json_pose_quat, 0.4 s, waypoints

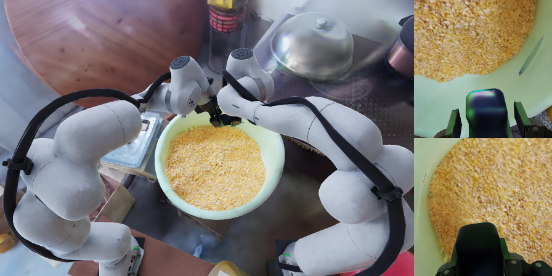R 501 -76 713, 0 1 -100, -99 -12 0, 45. L 494 -22 725, 5 -39 -92, 99 12 0, 65. Camera -92 -3 1528, 52 3 -85, 4 -100 -1
{"right": {"position": [0.501, -0.076, 0.713], "rotation": [0.001, -0.747, 0.664, 0.003], "gripper": 0.045}, "left": {"position": [0.494, -0.022, 0.725], "rotation": [0.153, 0.649, 0.733, -0.133], "gripper": 0.065}}

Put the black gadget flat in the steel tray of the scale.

{"right": {"position": [0.502, -0.076, 0.714], "gripper": 0.005}, "left": {"position": [0.494, -0.024, 0.721], "rotation": [0.153, 0.646, 0.736, -0.132], "gripper": 0.026}}
